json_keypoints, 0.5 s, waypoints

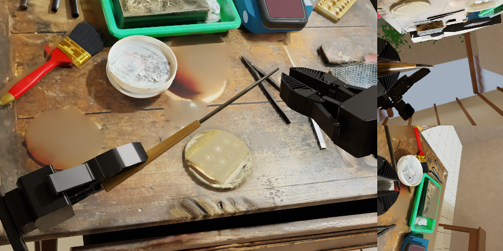R 651 -94 193, 57 73 -38, 78 -63 -4, 14. L 510 76 127, 65 -73 20, -28 1 96, 14. Camera 129 51 730, 60 -4 -80, 21 -96 20
{"right": {"points": [582.4, -181.2, 238.1, 637.8, -83.1, 193.2, 664.4, -104.8, 191.9]}, "left": {"points": [431.4, 163.7, 103.4, 504.9, 76.1, 143.6, 514.4, 75.7, 111.0]}}

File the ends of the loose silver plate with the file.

{"right": {"points": [582.4, -181.2, 238.1, 640.1, -85.0, 193.3, 662.1, -102.8, 192.1]}, "left": {"points": [431.5, 151.3, 109.3, 506.7, 63.7, 143.6, 512.3, 63.4, 124.4]}}
